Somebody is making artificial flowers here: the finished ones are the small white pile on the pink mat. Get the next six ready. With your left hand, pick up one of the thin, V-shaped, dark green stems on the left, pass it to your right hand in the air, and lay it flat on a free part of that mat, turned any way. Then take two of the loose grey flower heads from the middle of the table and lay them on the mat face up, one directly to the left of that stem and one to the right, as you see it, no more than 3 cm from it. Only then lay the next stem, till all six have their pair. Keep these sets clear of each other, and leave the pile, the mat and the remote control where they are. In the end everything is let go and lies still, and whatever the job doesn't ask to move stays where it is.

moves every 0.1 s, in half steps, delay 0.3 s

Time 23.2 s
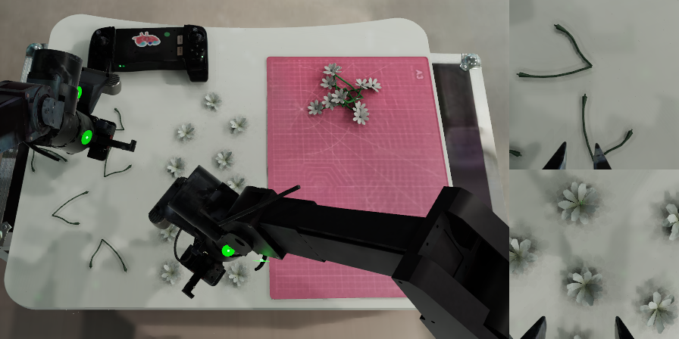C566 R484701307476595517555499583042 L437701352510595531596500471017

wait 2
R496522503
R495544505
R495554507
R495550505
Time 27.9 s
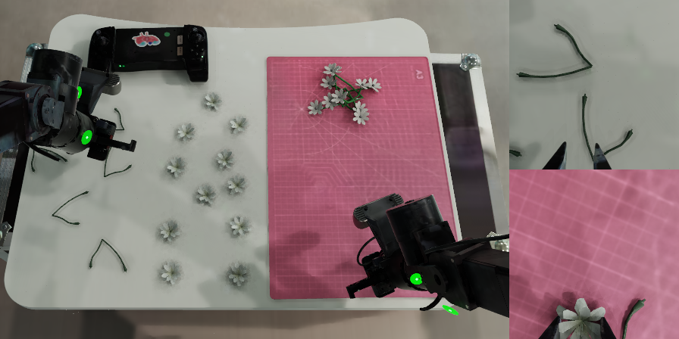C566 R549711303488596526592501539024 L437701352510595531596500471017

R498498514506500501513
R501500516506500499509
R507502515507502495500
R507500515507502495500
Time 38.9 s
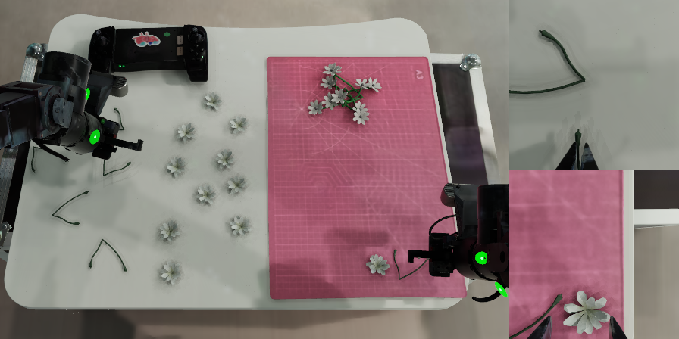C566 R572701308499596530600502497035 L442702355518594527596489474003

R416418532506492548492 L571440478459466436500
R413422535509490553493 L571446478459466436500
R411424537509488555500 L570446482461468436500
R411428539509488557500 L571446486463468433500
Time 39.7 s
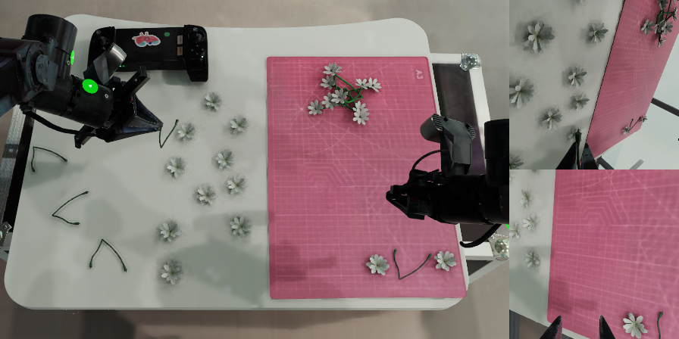C566 R544673320444576534582556509023 L467682348576564509559426531003

R411424547515488556500 L558444496475478447500
R412426545514490550500 L555444499478480453500
R416428544514490548500 L551446500481482457500
R423436539511492541500 L550444498483482458500
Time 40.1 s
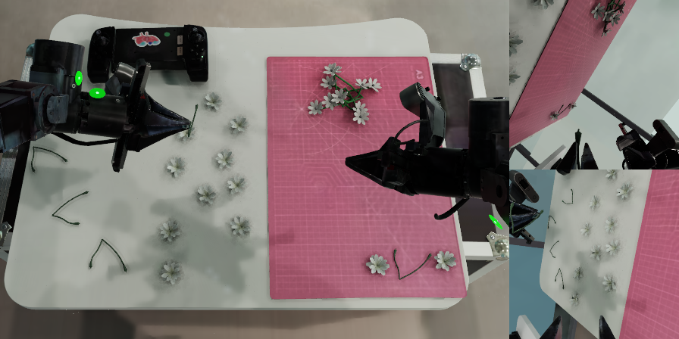C566 R528663328420549533557580518023 L479676347591539515525420554003

R429438536510494537500 L552446495483482460500
R437444533509494529500 L552450497484482464500
R444450530510496525500 L550454498484484466500
R457462523509498517500 L540460499487486472500
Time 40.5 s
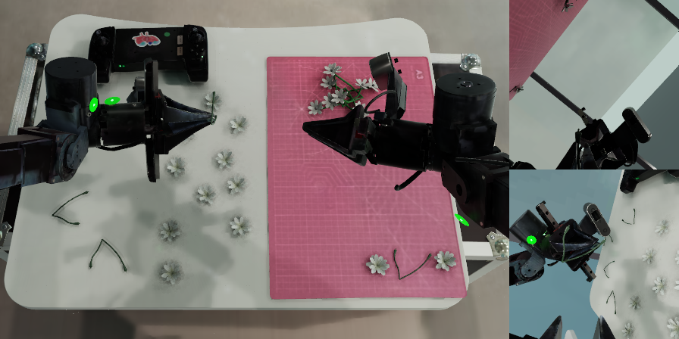C566 R513655335409526531534591524023 L488669345596518522499424565003

R468472517506500511500 L535466500490490479500
R484478513505502507500 L517476503496492488500
R495484509507502503500 L505486503499496494500
R499486508507502503500 L498492502
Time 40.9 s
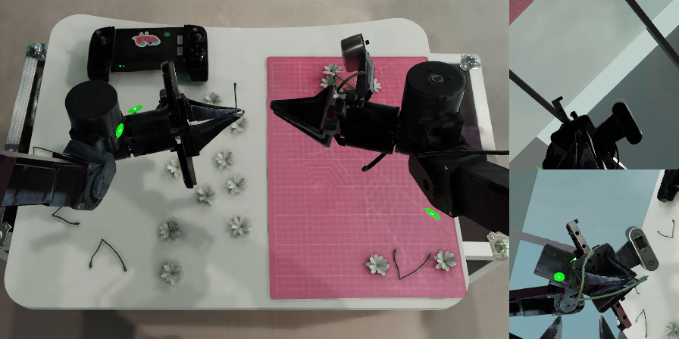C566 R504650338405515529523594527023 L497663344596505529482432571003

R499488506 L498494502
R499486506 L498494502
R499488504 L498492502
R499490504 L498494502
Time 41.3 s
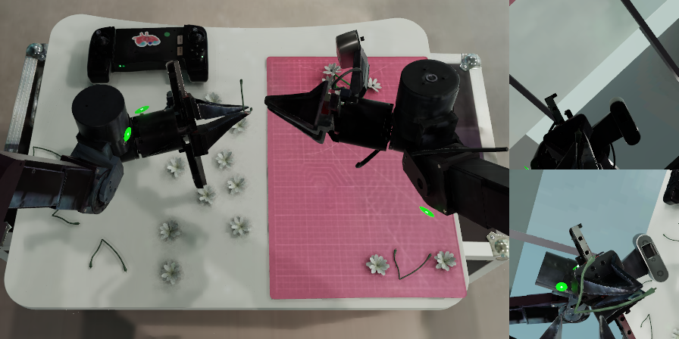C566 R504650339405514529522594527023 L498662344595504530480433572003

R501492504 L500496500
R500494502
hold
hold
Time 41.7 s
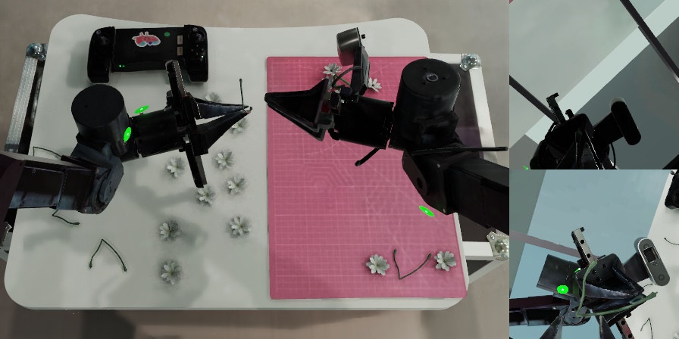C566 R503649340405513530522593529023 L498662345595503530480433571003

R487500506496502501500
R471502511492504501500
R462508514490504502500
R462512514490504502500
R472508513494502501500
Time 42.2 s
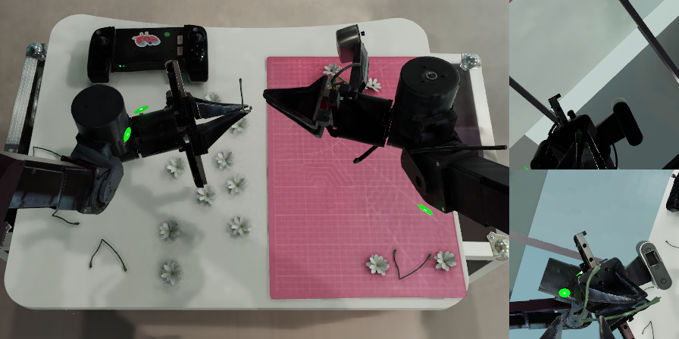C566 R501648341406513531522594527023 L498662345595503530479433571003

R477506510
R489504506498500500477
R496504503498502500477
R500502500500500500490
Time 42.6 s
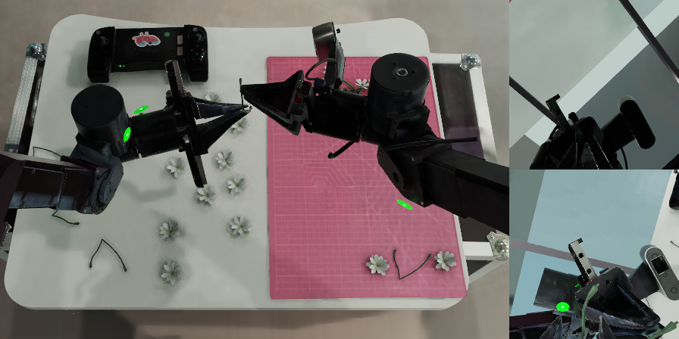C566 R495649343406513531521595524023 L498662345595503530479433571003

hold
hold
hold
hold
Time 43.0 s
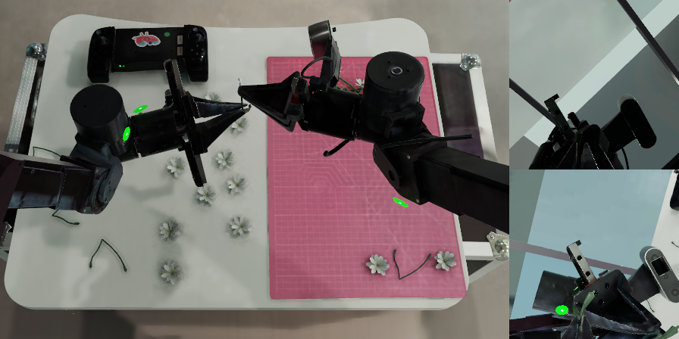C566 R495649343406513531521595523001 L498662345595503531479433571003

hold
hold
hold
L500500500500500500515
L500500500500500500515
L500500500500500500510
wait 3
R518506489 L478506500
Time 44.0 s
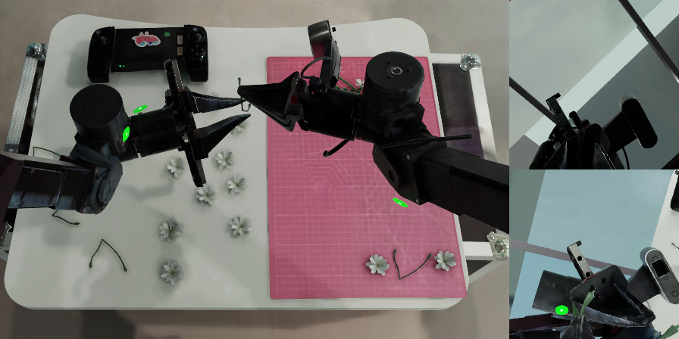C566 R495649343406513531521595524001 L498662345595503531479433571017

R537510478500500498499 L457510499500500502500
R554528457507494481499 L438518506497498517500
R561544439514486465500 L431522511495496531500
R555566430516480451500 L433534513490494540500
R547578431517478444500 L439544512489494542500
R540582435520476438500 L441546514488494549500
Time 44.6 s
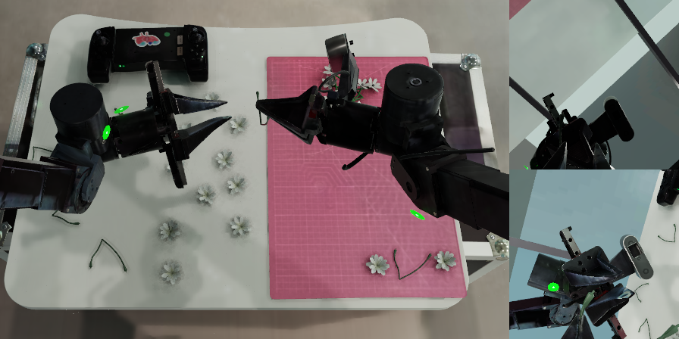C566 R503654337407522530530591527001 L488664346594512532483433572017

R538586437521476434500 L440546516486494553500
R537586439521474432500 L434548517484492560500
R533582442523474431500 L428552516483492566500
R534586446523474431500 L426554516480492572500
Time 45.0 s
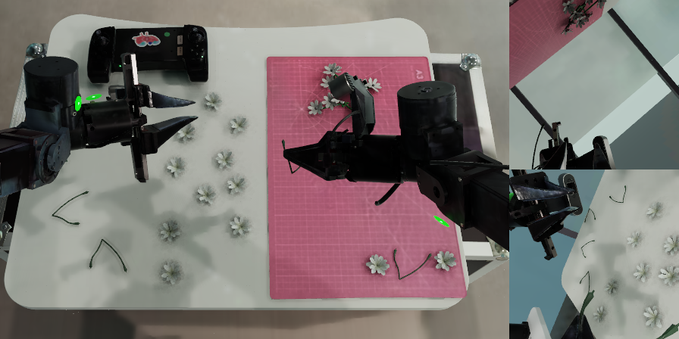C566 R512668325417552523556571543001 L477670349585539534499436577017

R534590448523476433500 L424556517478492575500
R533598452520478436500 L421564515476490577500
R529600457520478438500 L419562515476490577500
R523594468518482448500 L420560517476490577500
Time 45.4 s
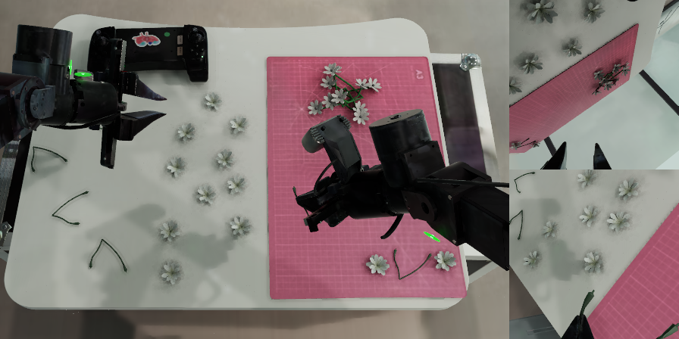C566 R517683315442579520570535562001 L463677354559574533518448584017

R517588479515488459500 L416558518476488577500
R509568490510494476500 L414560516476488575500
R506554497506498489500 L414560518478490573500
R502536502 L420558517482492560500
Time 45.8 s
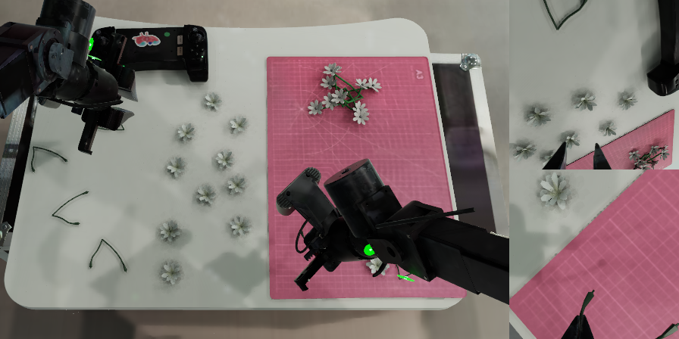C566 R521701307469592524567504574001 L450687359516596524531472591017

R500526502 L427552514484492551500
R500516500 L447540509488494536500
R502512498 L462530504492496526500
R501508496 L477516498494498513500
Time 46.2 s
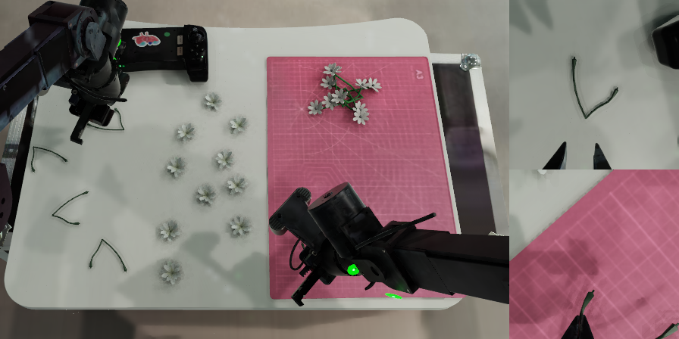C566 R521709307473593526566498575001 L437697364479597514534494594017

R502504498 L485506496497498509500
R503502495498500500514 L491500495497498507500
R503502495498500500514 L491500495497498505500
R501502496498500500510 L489500496
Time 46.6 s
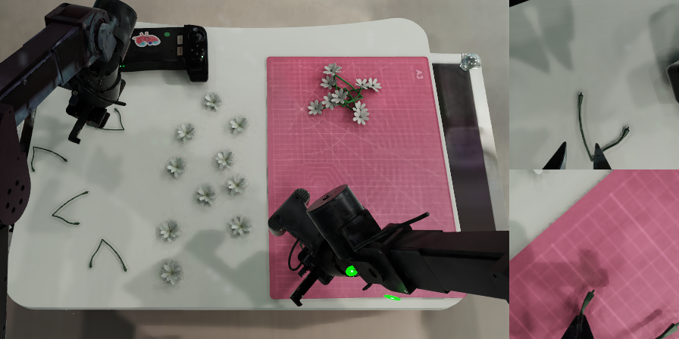C566 R521710307472592527566498575001 L433701365471595511533499594017

L491502493
L493502495
L496500499
hold
